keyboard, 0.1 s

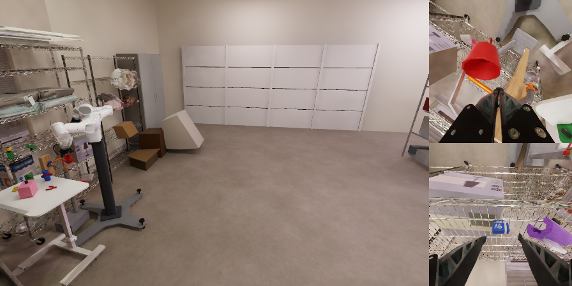R -1716 786 2571, -52 85 5, -15 -3 -99, 65. L -1550 941 2070, -50 83 23, 24 39 -89, 3. Camera 1026, 0 35 94, 100 0 0

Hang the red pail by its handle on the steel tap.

L> d6 f10 s7 k2 e3 j2 x3
